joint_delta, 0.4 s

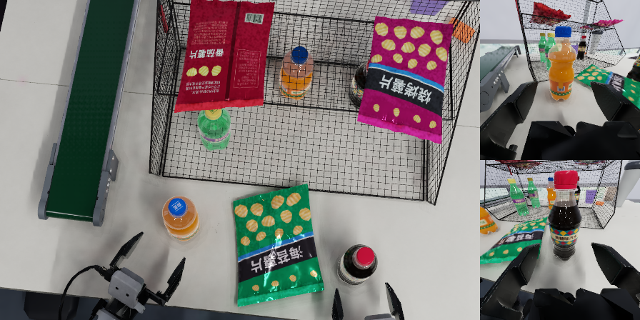R joints 27 -40 -1 -35 35 2 9, 241 -169 76, 91 36 -19, 37 -93 -1, 81. L joints 34 15 12 -33 -22 -6 -25, 220 177 83, 96 -28 -4, -28 -96 1, 81. Camera 31 -13 1328, 29 8 -95, 26 -97 0

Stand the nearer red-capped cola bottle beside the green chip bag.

R558497469486505468525501 L500500500500500500500501
